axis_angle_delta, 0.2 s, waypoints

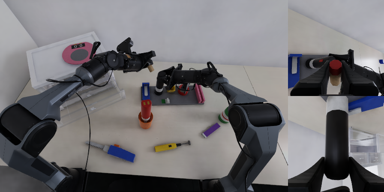R 466 -65 165, 37 80 -48, -91 42 1, 41. L 447 6 268, 58 -57 -58, -4 -73 68, 19. Camera 3 -2 709, 53 3 -85, 7 -100 1

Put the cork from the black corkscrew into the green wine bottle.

right position: 0.1 0.1 -0.7; rotation: -0.93 -0.29 -0.20 0.8; gripper: 0.0
left gripper: 0.0
